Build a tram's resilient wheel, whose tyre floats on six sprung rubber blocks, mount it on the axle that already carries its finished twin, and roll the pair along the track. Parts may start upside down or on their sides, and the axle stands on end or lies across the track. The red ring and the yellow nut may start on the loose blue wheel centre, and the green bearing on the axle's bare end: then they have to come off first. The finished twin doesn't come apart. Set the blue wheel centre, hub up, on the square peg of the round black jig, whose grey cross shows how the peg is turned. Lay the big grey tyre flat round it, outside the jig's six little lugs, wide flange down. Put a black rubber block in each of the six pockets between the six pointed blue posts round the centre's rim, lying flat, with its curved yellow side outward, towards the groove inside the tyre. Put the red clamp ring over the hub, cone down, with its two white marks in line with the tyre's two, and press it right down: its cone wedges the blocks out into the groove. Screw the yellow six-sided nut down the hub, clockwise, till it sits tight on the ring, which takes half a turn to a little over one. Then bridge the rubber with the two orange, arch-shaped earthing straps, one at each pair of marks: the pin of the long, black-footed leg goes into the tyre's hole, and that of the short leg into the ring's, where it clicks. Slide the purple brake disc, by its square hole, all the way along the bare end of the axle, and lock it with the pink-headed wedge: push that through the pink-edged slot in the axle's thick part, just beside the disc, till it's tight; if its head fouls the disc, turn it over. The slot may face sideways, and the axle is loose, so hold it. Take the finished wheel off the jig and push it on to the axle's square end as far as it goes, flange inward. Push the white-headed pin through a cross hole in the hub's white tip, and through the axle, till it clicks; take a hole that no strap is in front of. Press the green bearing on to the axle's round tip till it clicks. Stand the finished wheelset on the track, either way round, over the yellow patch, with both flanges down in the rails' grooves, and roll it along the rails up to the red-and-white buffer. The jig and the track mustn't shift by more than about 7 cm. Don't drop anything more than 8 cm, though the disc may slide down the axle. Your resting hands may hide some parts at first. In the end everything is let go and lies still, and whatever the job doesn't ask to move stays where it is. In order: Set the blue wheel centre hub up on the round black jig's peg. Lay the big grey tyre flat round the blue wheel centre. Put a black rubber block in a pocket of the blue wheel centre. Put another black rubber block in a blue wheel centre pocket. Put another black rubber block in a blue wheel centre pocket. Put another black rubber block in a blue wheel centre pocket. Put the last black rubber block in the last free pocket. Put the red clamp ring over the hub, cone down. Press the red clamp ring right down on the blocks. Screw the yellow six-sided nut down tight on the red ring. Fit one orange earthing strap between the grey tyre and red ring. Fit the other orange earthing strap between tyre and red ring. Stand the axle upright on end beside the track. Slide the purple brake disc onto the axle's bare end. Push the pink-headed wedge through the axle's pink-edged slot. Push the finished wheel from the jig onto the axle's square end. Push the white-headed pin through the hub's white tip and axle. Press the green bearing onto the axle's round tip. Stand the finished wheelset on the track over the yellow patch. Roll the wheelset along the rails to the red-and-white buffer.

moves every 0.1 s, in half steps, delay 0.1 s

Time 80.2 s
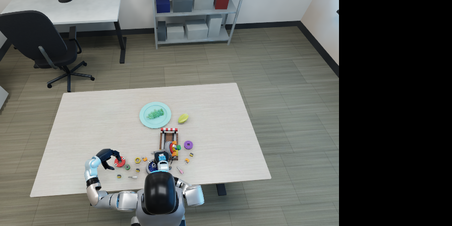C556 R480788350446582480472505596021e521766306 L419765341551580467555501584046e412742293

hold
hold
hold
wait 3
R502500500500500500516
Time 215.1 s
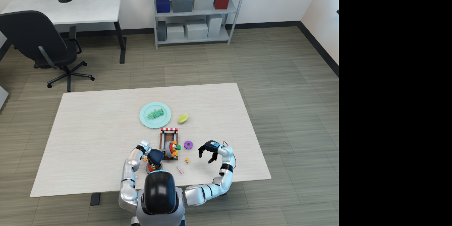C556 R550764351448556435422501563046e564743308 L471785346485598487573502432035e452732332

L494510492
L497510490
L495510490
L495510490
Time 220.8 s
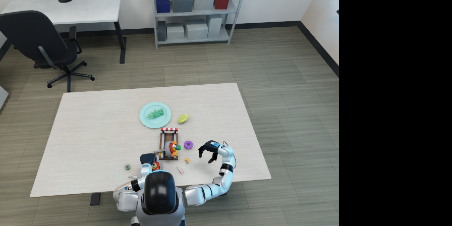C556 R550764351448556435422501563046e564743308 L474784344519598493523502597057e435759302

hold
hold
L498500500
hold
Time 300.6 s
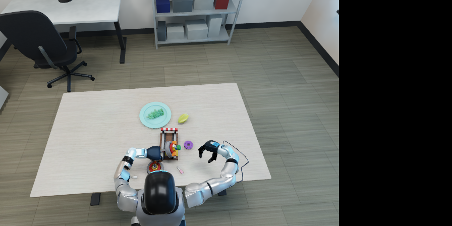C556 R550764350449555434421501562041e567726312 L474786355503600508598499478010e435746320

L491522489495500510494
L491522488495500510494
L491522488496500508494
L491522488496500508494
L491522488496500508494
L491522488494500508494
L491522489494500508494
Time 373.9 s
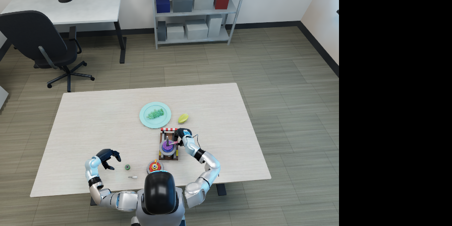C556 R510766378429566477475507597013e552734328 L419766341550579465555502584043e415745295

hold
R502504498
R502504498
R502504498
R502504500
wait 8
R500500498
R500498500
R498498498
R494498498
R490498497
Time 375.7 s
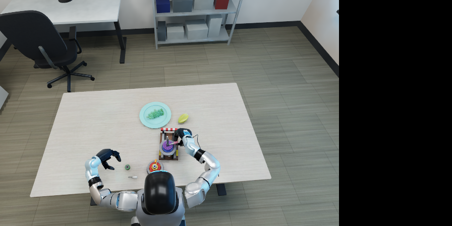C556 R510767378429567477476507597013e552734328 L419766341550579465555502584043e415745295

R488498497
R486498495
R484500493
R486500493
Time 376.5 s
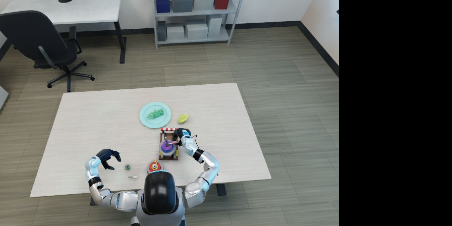C556 R509766379429567479477506597013e551734328 L419766341550579465555502584043e415745295

R492502494
R492502494
R492502494
R494502494
R496502496
R498502496
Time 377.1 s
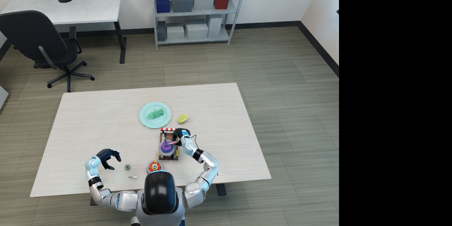C556 R508766378429567478476506597013e551734329 L419766341550579465555502584043e415745295

hold
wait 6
R504502500 L522486505499490488490
R506500500 L544474510495478478490
R508500500 L563464521497472472494
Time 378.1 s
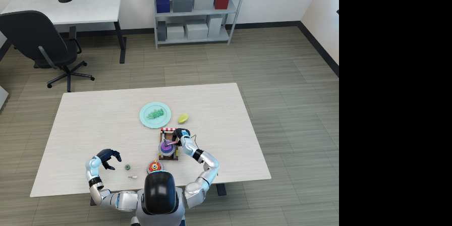C556 R508766378429567478475506597013e551734329 L421765341554577466552502585042e415746294

R510500503 L571460528497472472500
R508500502 L561466525497478478500
R508498504 L561470525497480480500
R510498505 L565474527497480480500
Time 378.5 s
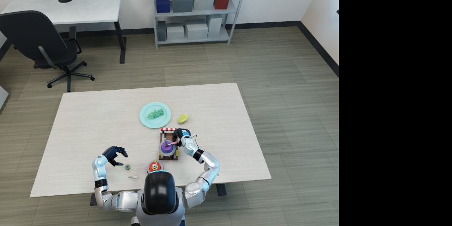C556 R509766378429567477475507597013e552734328 L432759345570567474538496592038e418750291

R510498505 L574474532495480480500
R506496504 L547484520497486488500
R506496506 L547488520497486488500
R508496506 L557488527497484486500
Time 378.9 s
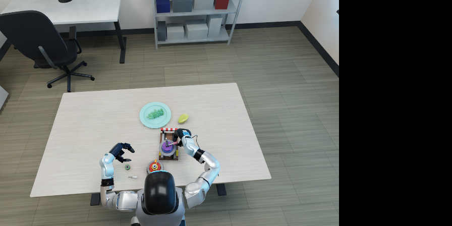C556 R509767378430567476475508596013e552734328 L443755349580557480528494596038e421753294

R508494506 L572482534495482482500
R508494506 L551488525497486490500
R506494506 L551492523495486490500
R506494506 L561490529497484486500
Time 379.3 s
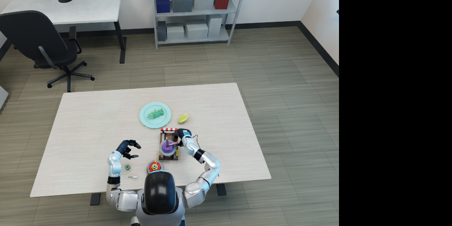C556 R510767378430567476475508596013e552734328 L453752354586549487518494598038e426756298

R504494506 L576486534497480482500
R504494506 L549494523497486490500
R504494506 L549496523497484490500
R504492506 L561496529497482486500
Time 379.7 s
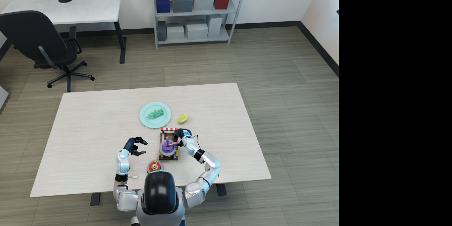C556 R510767378430567476475508596013e552734328 L463750359592539495508495600038e434758303

R504492506 L566494531497482484500
R504492506 L562502531495478482500
R504492506 L558508531495476480500
R502492506 L547508522495482484500
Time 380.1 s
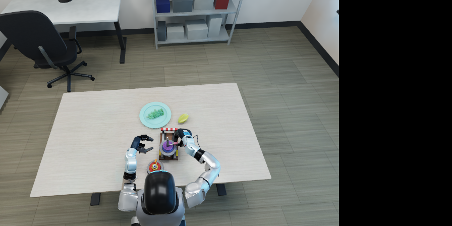C556 R510767378430567476475509596013e552734328 L473750365596527506495497600038e443760307

R502494506e500498500 L523504511498490496500e518500503
R502494506e500498500 L512500505e494498504
R502494506 L526506505501494490500
R502494506e500498500 L530504504501496490500e520504495
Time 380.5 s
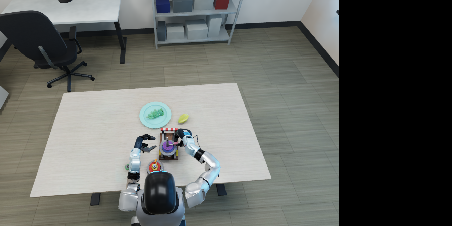C556 R510767378429567476475509596013e552734328 L476751367596523514485500599038e448761307

R502494506e500498500 L522502501500500494500e510502497
R502494506e500498500 L510498499e490498501
R502494506e500498500 L516496497e492498502
R502494506 L526504501500496492500
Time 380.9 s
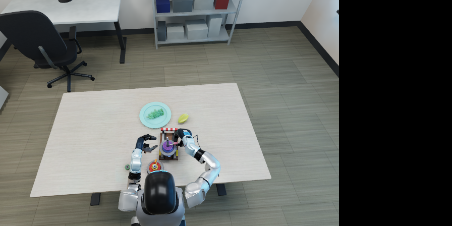C556 R510767378429566476475509596013e552734328 L477752368597519517482501598038e449762306

R502494506e500498500 L526504501500496492500e514504495
R502494506e500498500 L522500499e506502496
R502494506 L518500501502500498500
R502494506e500498500 L520500497e504500498
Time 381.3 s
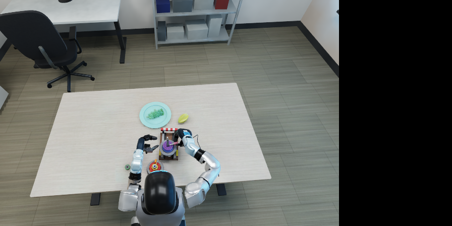C556 R510767378429566476475509596013e552734328 L478753369596516521479503598038e449762305

R502494504 L526500499
R500494504 L532500500
R500494504e500498500 L528500499e508498504
R500494504 L530496500504506500500
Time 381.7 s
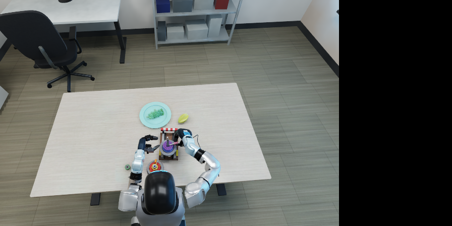C556 R510767378429566476475508596013e552734328 L480754369596515522477504597038e450762305

R500494504e500498500 L524494497504506500500e500498504
R500494504 L526496499504506500500
R500494504 L532496498502506500500
R500494504e500498500 L528496499e506498506
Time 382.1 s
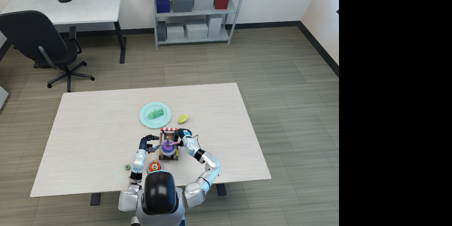C556 R510767378429566476475508597013e552734328 L482754370596515521478503597038e450762306

R500494504 L528496499
R500496504e500498500 L524496497502506500500e502498504
R500496502 L526496497
L526494495504506500500
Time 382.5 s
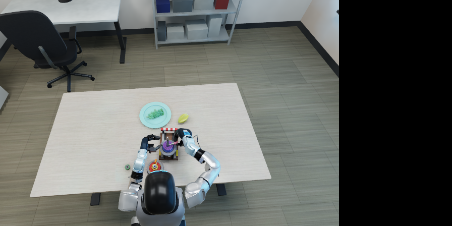C556 R510766378429566477475508597013e552733328 L483755370596515521478504597038e450762306

L520494497
L518492497
L516492497
L516492497
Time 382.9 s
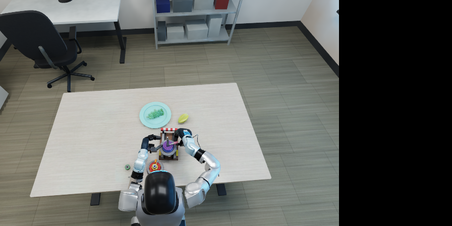C556 R510766378429566477475507597013e552733328 L484755370596516521478503598038e450761306

L516494497
L516494497
L516494497
L516492497
L518492497
L518492495
L516494495
L516494495
L510496497502504498500
L506500496500504498500
L504502498
L498506500498502500500
L502504498
L508500496
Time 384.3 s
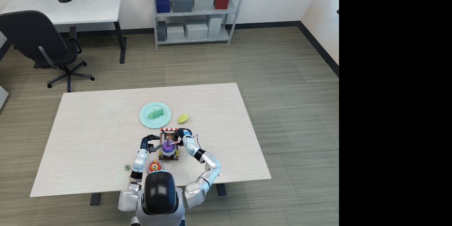C556 R510766378429567477475507597013e552733328 L483756371597515521478504597038e449761306

L512498497
L512496497
L512496497
L512496497
L512496497
L512496497
L512496497
L512496497
L512496497
L510496497
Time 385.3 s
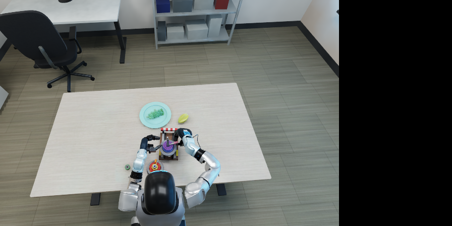C556 R510766378429567477475507597013e552733328 L483756370597515521478505597038e449762306

L506496498
L502496500
hold
Le472494505
Le445486511
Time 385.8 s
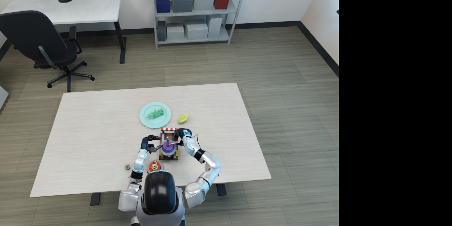C556 R510766378429567477475507597013e552733328 L483756370597515520479505598038e448761306

L504498498e427476516
L510500497498502494500e431468518
L508500496498502494500
L508498498498500492500
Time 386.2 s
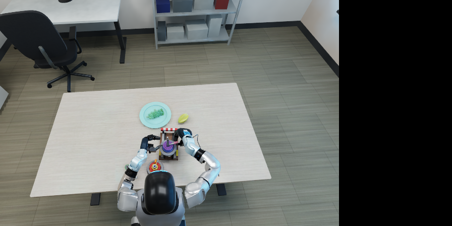C556 R510766378429567477475507597013e552733328 L483756370597517520480503598038e438757309

L502496500
L496496506
L494498504
L494498504
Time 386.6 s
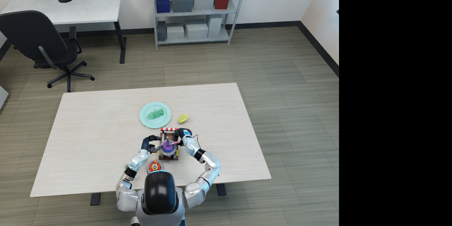C556 R510766378429567477475507597013e552733328 L484756369597515519480504598038e436757309

L494498506
L494498506
L494498504
L494498504
L494496504
L494496504
L494498504
L504496504
L514494505502500500500
L510494505
L508496506
L508498506
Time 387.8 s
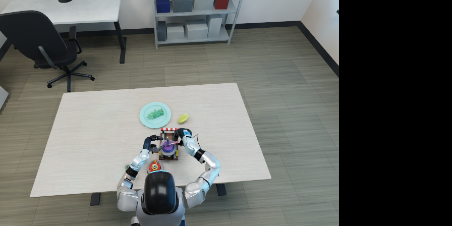C556 R510766378429567477475507597013e552733328 L487755369597514517482504598038e438757310

L510498507502498502500
L510498507
L510496509
L510496509502498502500
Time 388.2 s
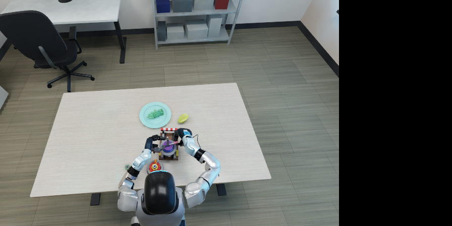C556 R510766378429567477475507597013e552733328 L490755369598514517483503598038e439757311

L506498506
L500498506
L496498506
L494498506
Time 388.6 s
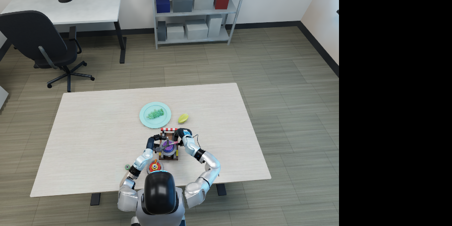C556 R510766378429567477475507597013e552733328 L492755369598515516483503599038e441756312

L494498506
L494498506
L494498506
L494498506
L494498506
L496498506
L496498504
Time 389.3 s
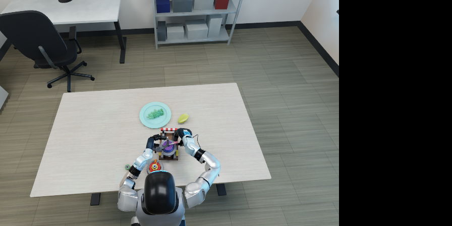C556 R510766378429567477475507597013e552733328 L492755370597515517483503598038e441756312

L498498502
L498498502
L498498502
L498496502
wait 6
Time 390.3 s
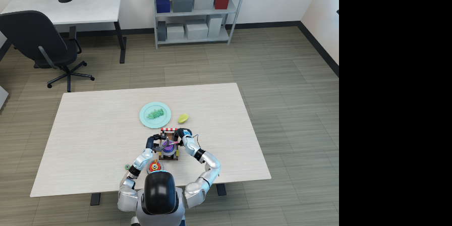C556 R510766378429567477475507597013e552733328 L491755370597516518482503598038e441756312

hold
L506498500
L512498503
L514500503
L514504503
L516506503
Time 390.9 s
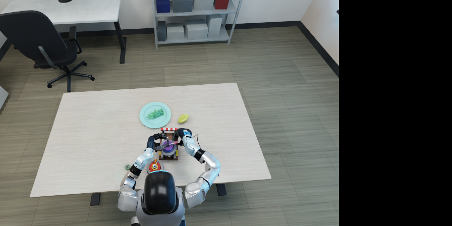C556 R510766378429567477475507597013e552733328 L493754371597514518482502598038e442756313

L516504503
L510506503
L504506500
L502506498500500502482
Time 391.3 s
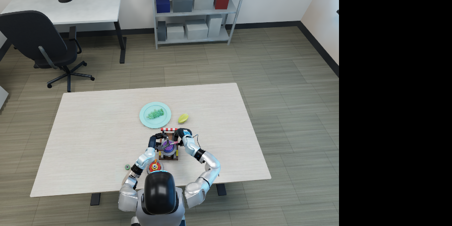C556 R510766378429567477475507597013e552733328 L495754371597515518482502598038e443756314

L504504498500502502482
L504504498500502502487
L502504498500502500495
L502506498
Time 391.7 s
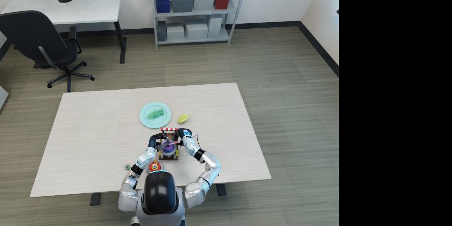C556 R510766378429567477475507597013e552733328 L495754371597515518482502598021e443756314

L502506498
L500508500
L500508498498500502481
L502508498498500502481
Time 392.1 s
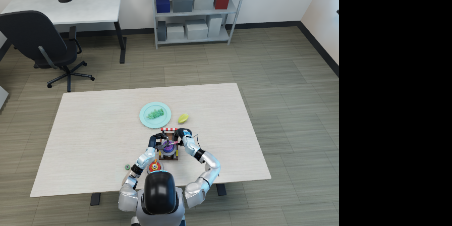C556 R510766378429567477475507597013e552733328 L495753371597514518482502598017e443756314

L502506498500500502490
L502506498500500502493
L502506498500500502493
L502506498498500502493
L500506498
L500506498
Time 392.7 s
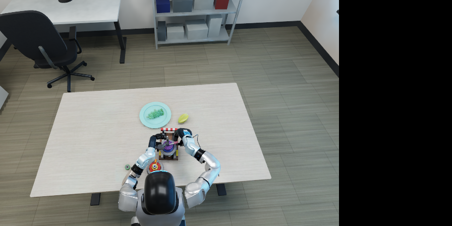C556 R510766378429567477475507597013e552733328 L495754371597515518482501598011e444756314

L500506498
L500506498
L500506498
L500506498
L500506498
L500506498
L500504498
L500504498
L500504498
L500504500
L500504500
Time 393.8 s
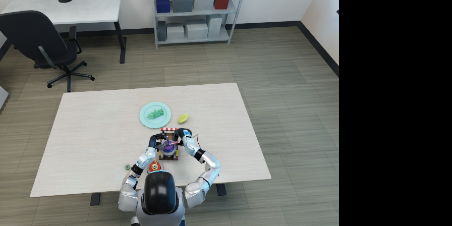C556 R510766378429567477475507597013e552733328 L495754371597515518482501598011e444756314

R500502502 L500504500
R500504504 L500504500
R500506504 L500504500
R500504502 L500504500
R496504500 L500504500
R494502500
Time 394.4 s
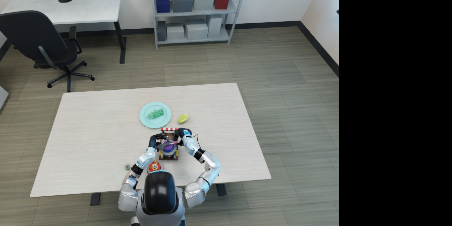C556 R510766379429566477475507597013e552733328 L495754371597515518482501598011e444756314

R490502497
R486502497
R486502497
R486502497
